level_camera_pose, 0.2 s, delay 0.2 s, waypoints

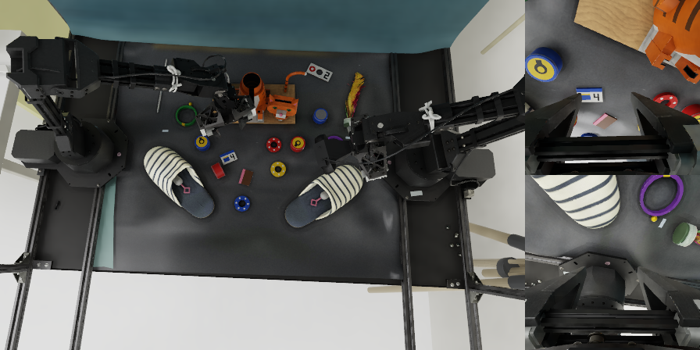R 274 810 248, 26 96 5, -22 0 98, 61. L -81 873 339, 4 99 -11, 92 1 40, 58. Camera 943, 1 97 23, 100 -1 0
R569702312526596505478500598061 L480718335504599489592501540058

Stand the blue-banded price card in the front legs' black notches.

R568702312526596505478500598062 L474716330513594470591501541058
